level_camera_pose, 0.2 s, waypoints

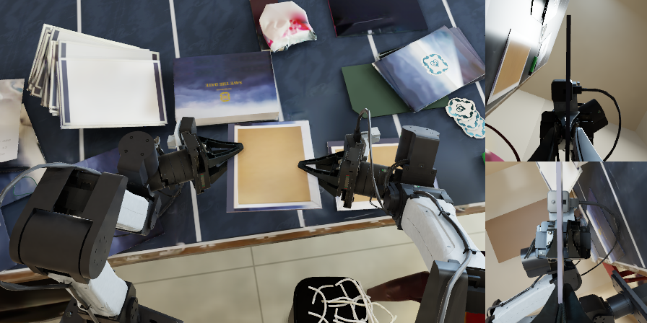R 120 764 321, -94 18 30, 6 93 -35, 2. L -4 788 361, 94 8 34, -6 -92 38, 14. Camera 915, 1 92 40, 100 -1 0
R530691330406518530506593465002 L499697340594508534494408538014

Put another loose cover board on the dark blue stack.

R530688332406517530506593464000 L492697338594507533494407536032
